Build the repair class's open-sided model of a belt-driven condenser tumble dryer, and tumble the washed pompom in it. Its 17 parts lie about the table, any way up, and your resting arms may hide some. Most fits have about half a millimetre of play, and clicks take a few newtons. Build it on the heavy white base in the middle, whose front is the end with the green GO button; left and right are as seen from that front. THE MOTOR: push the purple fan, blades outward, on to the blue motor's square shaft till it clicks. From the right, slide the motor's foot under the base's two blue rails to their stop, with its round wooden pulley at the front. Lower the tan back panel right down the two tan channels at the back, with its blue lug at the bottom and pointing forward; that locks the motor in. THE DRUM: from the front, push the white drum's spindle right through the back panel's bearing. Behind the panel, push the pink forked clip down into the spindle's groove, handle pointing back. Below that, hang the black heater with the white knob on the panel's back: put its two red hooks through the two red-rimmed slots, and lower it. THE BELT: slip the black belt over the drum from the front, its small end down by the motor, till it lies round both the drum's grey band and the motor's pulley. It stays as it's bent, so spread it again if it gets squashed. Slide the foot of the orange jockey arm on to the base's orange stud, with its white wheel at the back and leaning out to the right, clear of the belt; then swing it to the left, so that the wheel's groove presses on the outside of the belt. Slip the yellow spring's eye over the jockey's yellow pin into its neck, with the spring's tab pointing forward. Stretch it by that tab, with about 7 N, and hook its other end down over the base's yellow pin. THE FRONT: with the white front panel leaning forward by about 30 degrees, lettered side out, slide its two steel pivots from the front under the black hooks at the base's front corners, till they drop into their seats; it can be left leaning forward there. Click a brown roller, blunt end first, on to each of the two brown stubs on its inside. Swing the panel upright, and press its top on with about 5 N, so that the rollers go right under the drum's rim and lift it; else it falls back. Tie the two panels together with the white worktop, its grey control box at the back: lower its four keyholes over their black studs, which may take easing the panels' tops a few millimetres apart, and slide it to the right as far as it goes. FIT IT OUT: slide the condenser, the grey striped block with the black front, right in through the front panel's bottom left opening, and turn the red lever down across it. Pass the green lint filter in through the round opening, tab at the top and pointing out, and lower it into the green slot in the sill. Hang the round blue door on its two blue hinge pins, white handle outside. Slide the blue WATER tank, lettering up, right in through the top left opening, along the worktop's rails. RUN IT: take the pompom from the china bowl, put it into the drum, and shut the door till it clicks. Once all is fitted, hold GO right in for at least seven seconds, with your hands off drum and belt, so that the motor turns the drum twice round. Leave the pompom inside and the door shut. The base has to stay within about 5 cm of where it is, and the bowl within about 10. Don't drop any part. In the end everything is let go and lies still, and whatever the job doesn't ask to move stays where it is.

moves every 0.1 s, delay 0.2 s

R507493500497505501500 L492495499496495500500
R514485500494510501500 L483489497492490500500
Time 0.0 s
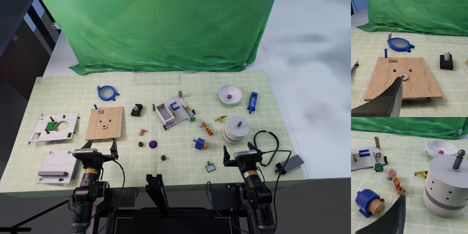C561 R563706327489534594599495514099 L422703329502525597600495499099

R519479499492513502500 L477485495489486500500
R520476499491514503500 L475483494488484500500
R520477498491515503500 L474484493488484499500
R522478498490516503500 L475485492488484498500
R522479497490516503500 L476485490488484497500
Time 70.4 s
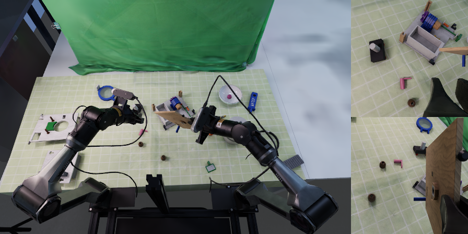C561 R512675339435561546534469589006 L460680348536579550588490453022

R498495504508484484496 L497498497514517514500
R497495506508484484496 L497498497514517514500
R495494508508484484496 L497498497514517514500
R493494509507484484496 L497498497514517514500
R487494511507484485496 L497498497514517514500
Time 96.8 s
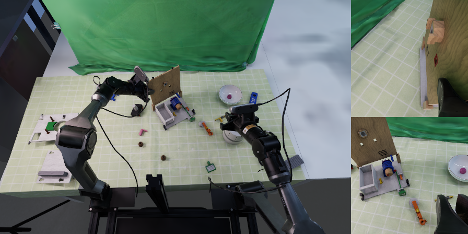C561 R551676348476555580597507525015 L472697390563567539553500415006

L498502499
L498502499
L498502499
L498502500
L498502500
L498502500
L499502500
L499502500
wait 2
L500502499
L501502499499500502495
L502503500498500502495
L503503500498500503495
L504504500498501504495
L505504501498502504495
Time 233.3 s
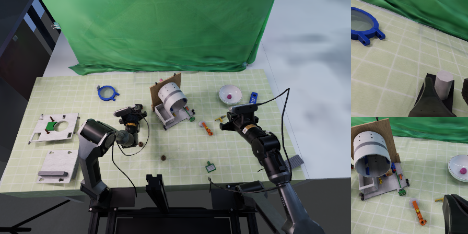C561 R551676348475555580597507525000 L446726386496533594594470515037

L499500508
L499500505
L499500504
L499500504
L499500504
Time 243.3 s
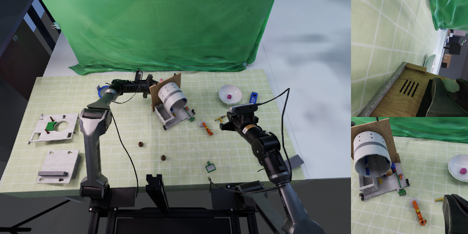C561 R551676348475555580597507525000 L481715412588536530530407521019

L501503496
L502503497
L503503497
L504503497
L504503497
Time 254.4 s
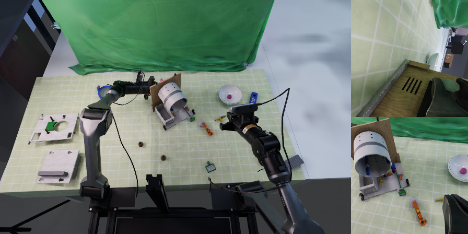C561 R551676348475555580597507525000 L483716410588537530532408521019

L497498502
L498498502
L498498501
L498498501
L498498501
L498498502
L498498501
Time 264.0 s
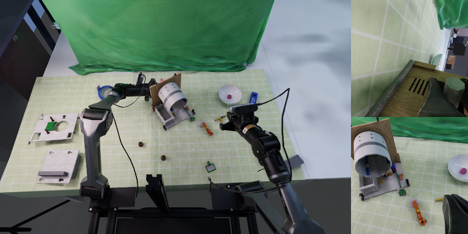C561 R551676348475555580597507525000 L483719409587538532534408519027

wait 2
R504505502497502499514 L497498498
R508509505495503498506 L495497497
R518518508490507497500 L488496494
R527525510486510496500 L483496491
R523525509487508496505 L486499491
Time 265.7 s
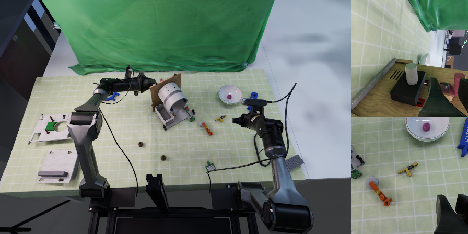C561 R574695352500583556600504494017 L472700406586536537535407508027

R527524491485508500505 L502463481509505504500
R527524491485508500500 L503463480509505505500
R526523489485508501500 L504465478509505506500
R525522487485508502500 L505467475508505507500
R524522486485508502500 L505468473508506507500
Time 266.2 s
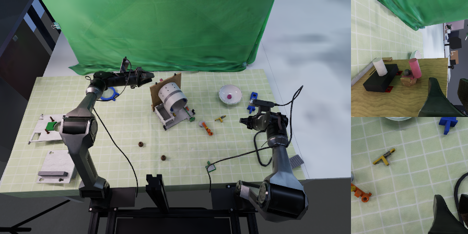C561 R584703349505592539598502481022 L472682400585535538541409492027

R524522485485507502500 L506470469508506509500
R523522483485507503500 L507473466508507510500
R523521482486508503500 L507474464508506511500
R522521480485508504500 L504480461508506513500
R522521478485508505500 L502484460507505514500
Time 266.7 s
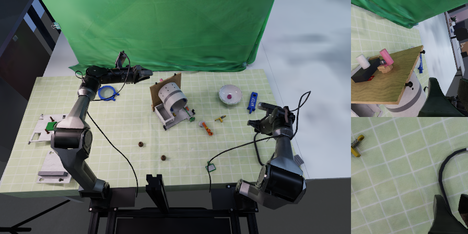C561 R594711344505598521595502468022 L472667389583540539551417476027

R519519479486508505500 L501490463505505514500
R519519476485508506500 L497495462505504515500
R519519474484509507500 L493497460505503517500
R516517476486507506500 L494500466504502515500
R514517473486507507500 L489502466504500516500
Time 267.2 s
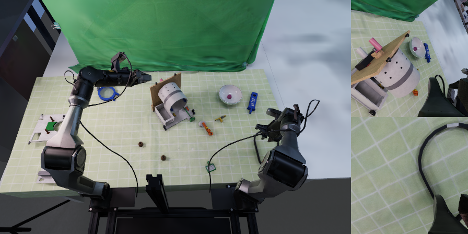C561 R603718337500600504590502456022 L471658374576551540564433462027

R514517471485508509500 L485505465504499517500
R512515475487507508500 L487506471503499514500
R510515473487508509500 L483507472504498515500
R510515470486509510500 L478509471504497516500
R508512474488507509500 L481509476503497514500
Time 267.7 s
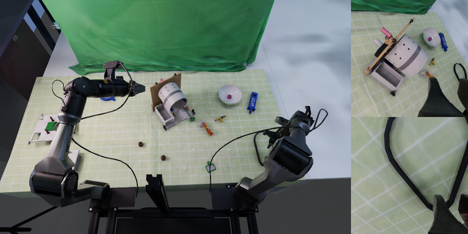C561 R609723328490599489583502445022 L466655360564561547577452458027

R504508482492503506500 L477509476504495514500
R500504490495500503500 L473511475505494515500
R498503494497499502500 L476511480504495514500
R498502495497499502500 L473513482505494514500
R498502495497500502500 L471515483505493513500
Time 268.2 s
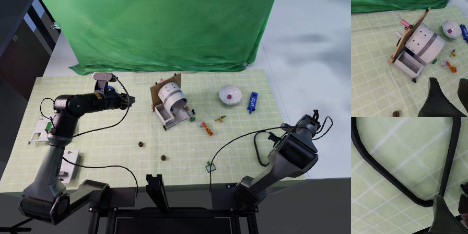C561 R612726322484597482579502439022 L455656349547568556587473459027

R498502495497500502500 L472515484505493512500
R498502496 L478516490505494510500
R499501497 L484518495504496507500
L489519498503497505500
L492517499502498504500
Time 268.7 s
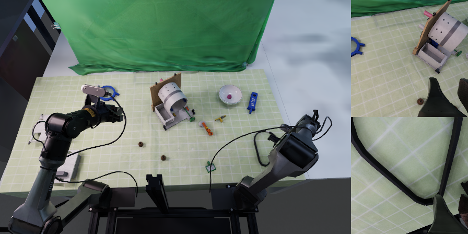C561 R611726322482596480580502440022 L445661342532570564593490465027

L494514500502498503500
L495511501502499502500
L496510501502499502500
L496510501502499502500
L495511501502499503500
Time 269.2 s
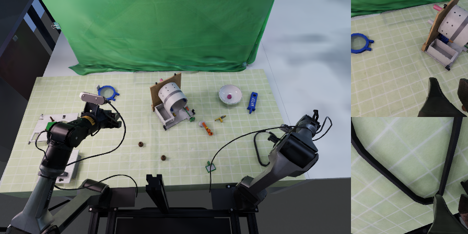C561 R611726321482596480580502439022 L443666340528569567594493467027

L496510501
L498507502
L500505503
L501504503
L501504503
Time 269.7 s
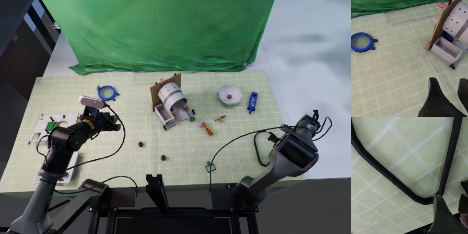C561 R611726321482596480580502439022 L441668339526568568595496468027

L501504503
L500502502
L500502502
L501502501
hold
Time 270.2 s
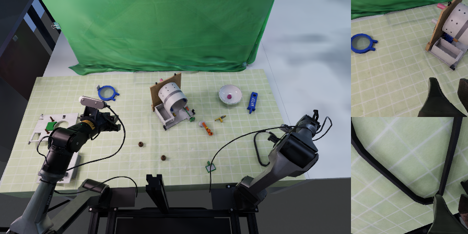C561 R611726321482596480580502439022 L441668340526568569595496468027

hold
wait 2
R499508499
R498515497499501500500
R498514497
R498515497
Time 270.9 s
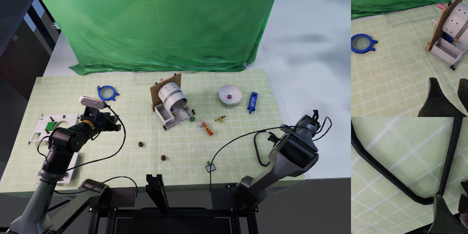C561 R611728321482596479580502439022 L441668340526568569595496468027

R499515497
R499515497500501499500
R499512498
R499511499
R499510499
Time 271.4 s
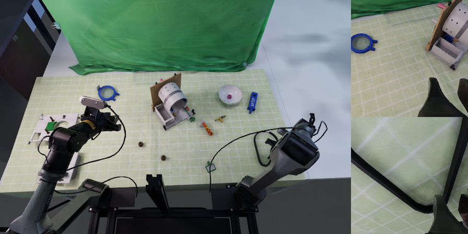C561 R610733319481596479579502439022 L441668340526568569595496468027

R499511498
R499511498
R499509499
R499506499
R500504500
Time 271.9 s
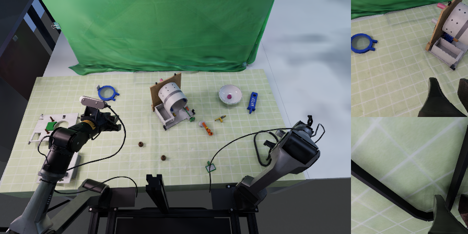C561 R610736319481596479579502439022 L441668340526568569595496468027

R500503500
R500503500
R500503500
R500502500
hold
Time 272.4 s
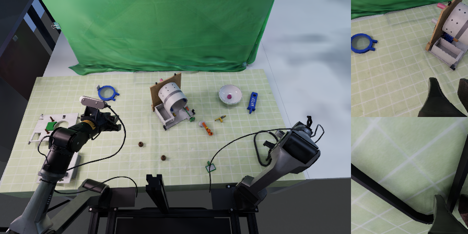C561 R610737319482596479579501439022 L441668340526568569595496468027

hold
hold
R499500500500500500478
R500500500500500500478
R500500500500500500491
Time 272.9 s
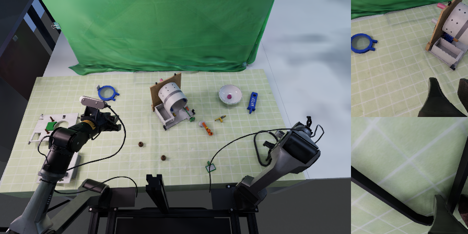C561 R610737319482596479579501438010 L441668340526568569595496468027

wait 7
R499496500
R499493501
R499484501
R499476500
R502466504502499498498
R505461507505498495498
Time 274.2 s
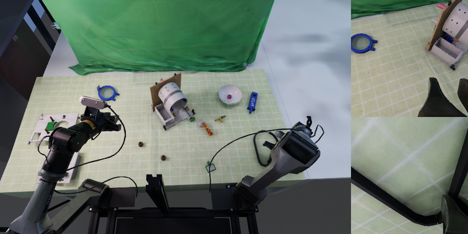C561 R609735318481596478579501438004 L441668340526568569595496468027

R508455514509497490498
R511451519513496486498
R511453523515495484498
R509456526516494483498
R507461529517493482498
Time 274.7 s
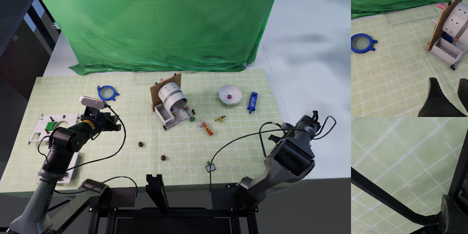C561 R613719323495599490580498440004 L441668340526568569595496468027

R507464533518493482498
R505467539519492482498
R502469541520491483498
R498472544520490484498
R494474545519489485498
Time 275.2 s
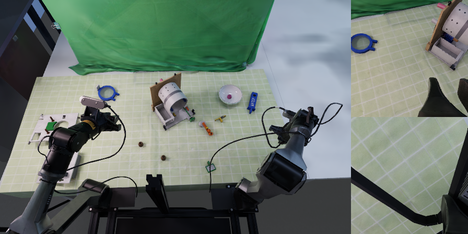C561 R614707335516598512585492448004 L441668340526568569595496468027

R494482533514492490498
R491485532513492492498
R487485535514491492498
R487486531513491492498
R483486533514490493498
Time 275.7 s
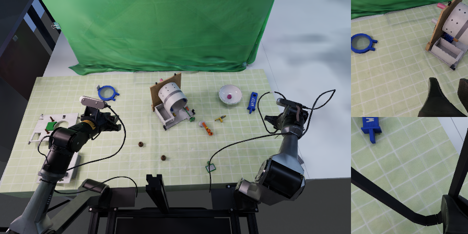C561 R611702350526591532590489458004 L441668340526568569595496468027

R479486535515489494498
R480486533514490495498
R476486532515489495498
R472487532515489496498
R471488531514489496498
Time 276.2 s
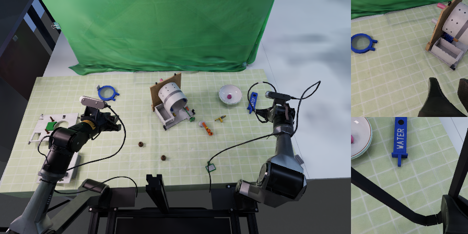C561 R603700362527582550594488469004 L441668340526568569595496468027

R468487530514488497498
R466488529514488498498
R465490528513488499498
R462492526512488500498
R460493524512487501498
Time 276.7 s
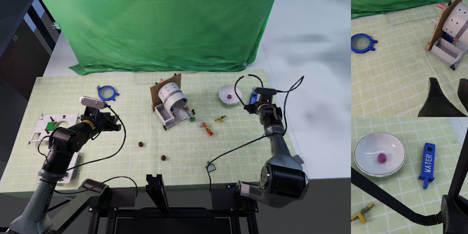C561 R590698373520572567598489483004 L441668340526568569595496468027

R458494522511487501498
R457495519510487502498
R455495517510487503498
R455495515510487503498
R468495511507491503498
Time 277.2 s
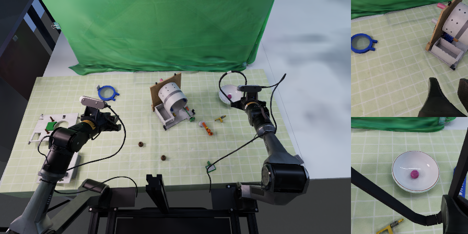C561 R574697381506563577600492499004 L441668340526568569595496468027

R468493509509491503498
R463491509511489504498
R459489510512488504498
R455494506510487505498
R455499502508487505498
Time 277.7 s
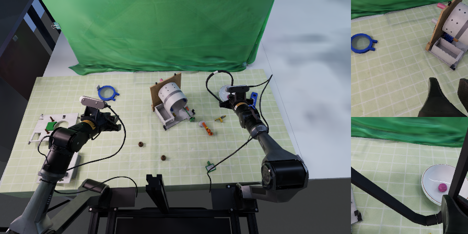C561 R559697385492554584599495513004 L441668340526568569595496468027

R454503498507486505498
R465502498505489504498
R464500497506490505498
R460500495507489506498
R455500494509487506498
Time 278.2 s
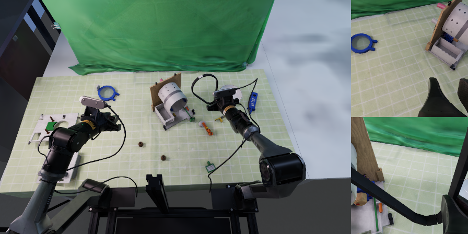C561 R543699384475547585596499528004 L441668340526568569595496468027

R468498496507490505498
R469500494507491505498
R466503491506490506498
R460506488507488507498
R463514489507489506498
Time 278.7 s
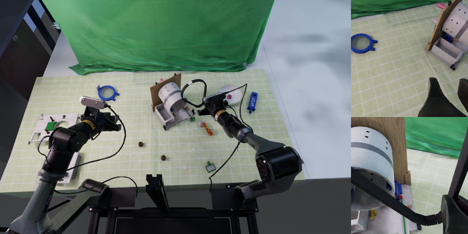C561 R529702381460539583591503542004 L441668340526568569595496468027

R468522491506491506498
R477520495505494504498
R486518500505497503498
R492516504504499502498
R495510504504500501498
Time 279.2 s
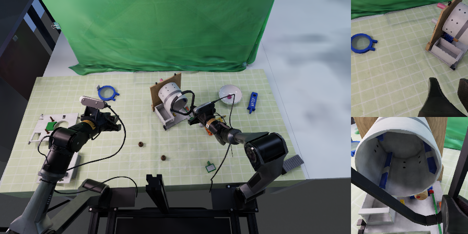C561 R517712377448533578584507553004 L441668340526568569595496468027

R496509504503500501498
R497509505503500501498
R497509505
R498503504503501501498
R498501505503501501498
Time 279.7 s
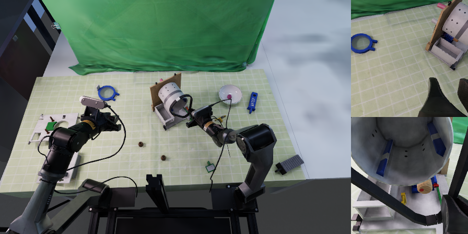C561 R516719378447533578584507554004 L441668340526568569595496468027

R497500505503501501498
R497501505503500500498
R497501505503500500498
R497500506504500501498
R496499506504500501498
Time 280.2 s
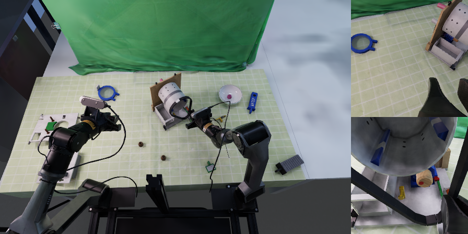C561 R516723378448534578584508553004 L441668340526568569595496468027

R496495506504500501498
R497492506504500501498
R497491506504500501498
R497491506504500501498
R497491505504500501498
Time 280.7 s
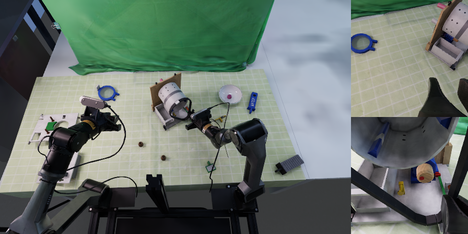C561 R516725378447534578584508553004 L441668340526568569595496468027

R497491505504500501498
R498493504503501501498
R499495503
R500498501
R500499501
hold
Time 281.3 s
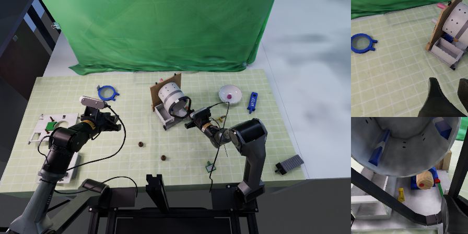C561 R515723379448531579584507553004 L441668340526568569595496468027

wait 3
R501499497498501501498 L506499503501503500500
R503498494496503503498 L513499506502505500500
R500487488493503507498 L527498510504510499500
R497477481490502510498 L536497512507513498500
R495476480490501510498 L534497511507512497500
R493474479492498509498 L536497508507512497500
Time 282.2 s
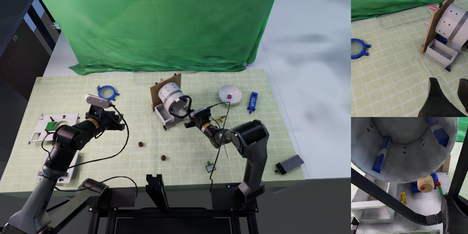C561 R514719378448530580585513551004 L448668342533566568591497459027

R491472479494496508498 L540498506506514497500
R491472479495495507498 L539498505506513497500
R490471478497494506498 L540498502506513497500
R491470477498493505498 L543498498506514496500
R492471478498493504498 L540498497506513496500
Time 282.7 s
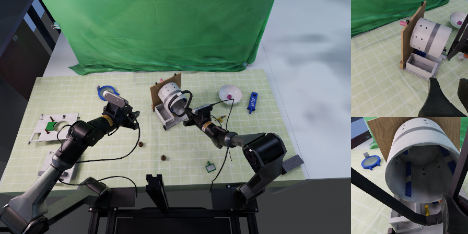C561 R510705371441527576581527553004 L464668345547559566582497443027

R494474480498494502498 L536498495505512497500
R496478483499495501498 L531498494504510497500
R497481486500496500498 L526499494504508497500
R497483489501496500498 L521498495503507497500
R497485492501497500498 L517498496503505498500
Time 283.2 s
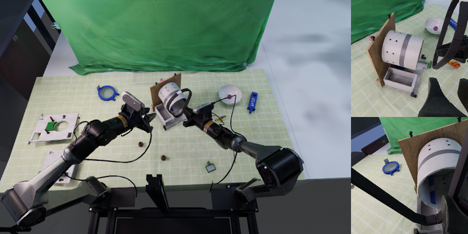C561 R508694364434524571575531559004 L478668343560553560572498430027

R498487493500497500498 L513498496502504498500
R499490494 L511498497502504499500
R499491496499498500498 L506499499
R498492499498497499498 L503499500
R497491500498497498498 L502498499
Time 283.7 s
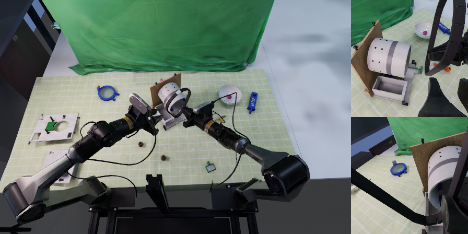C561 R506689362431523569572531562004 L484669342564551557568498426027

R498491500498497498498 L501498499
R501494501 L501498500
R503497501 L501498500
R504499501
R505498501
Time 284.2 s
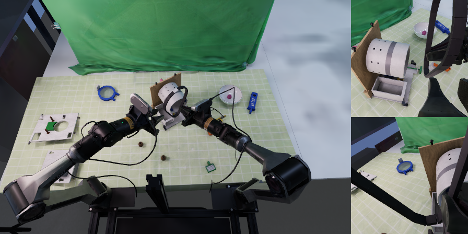C561 R504687361428526564569531565004 L484669342564551557567498426027

R505498502
R505498502
R503499501
hold
hold
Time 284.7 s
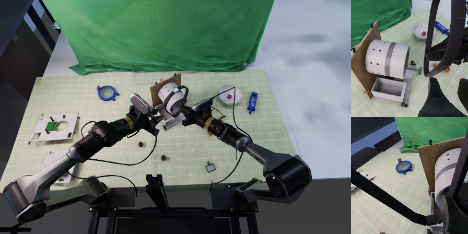C561 R505686361429526565570531564004 L484668342565551557567498426027

hold
hold
L505504504
L509507508500499499500
L508507507
L509508507
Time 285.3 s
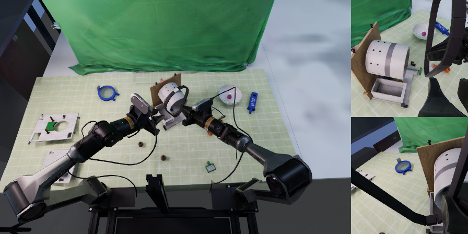C561 R505686361429526565570531564004 L485669343565550557567498426027

L508509506
L508509506
L506507505
L506506504
L506506504
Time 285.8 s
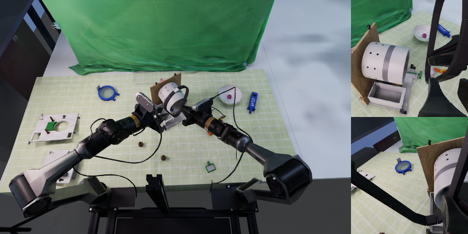C561 R505686361429526565570531564004 L489671346565550558567498426027

L505505503
L505504504
L505503504
L504502503
L503501502
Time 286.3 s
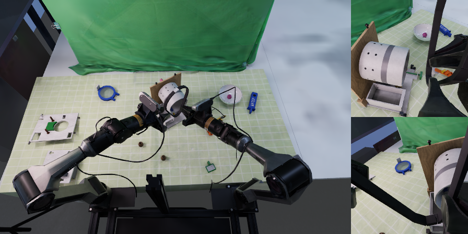C561 R505686361429526565570531564004 L490674348564550557568498426027

L502499501
L501498500
L501498500
hold
hold
hold
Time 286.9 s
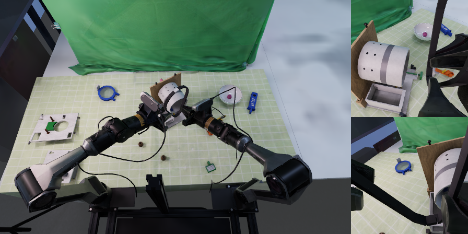C561 R505686361429526565570531564004 L491674348564551557568498426027

hold
hold
hold
hold
L500500500501500500473
L500500500501500500473
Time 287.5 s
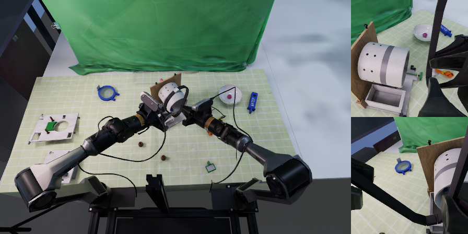C561 R505686361429526565570531564004 L491674348565550558568498426027

L500501500500500500488
L500501500500500499491
L500501500500500499491
L500501500499500500491
L499502499
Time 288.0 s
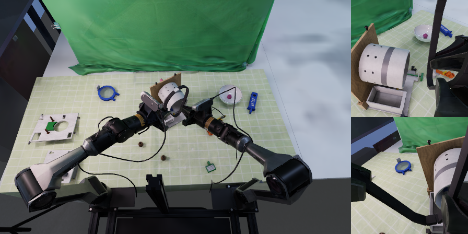C561 R505686362429526565570531564004 L491673348565549558567499426010

L499503499
L499503499
L499502499
L499502499
L499502499
